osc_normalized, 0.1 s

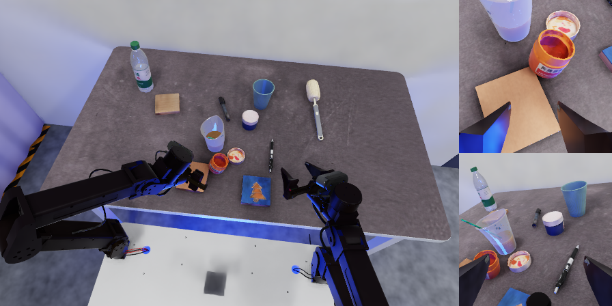R 245 -198 177, 82 54 -21, 47 -83 -29, 91. L 238 108 106, 58 -31 -76, -45 -89 2, 45. Camera -159 -29 879, 52 3 -85, 11 -99 3

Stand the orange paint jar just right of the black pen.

[0.022, 0.067, -0.031, -0.052, 0.012, 0.102, -1.00, -0.011, 0.058, 0.013, 0.021, 0.038, 0.096, -0.60]
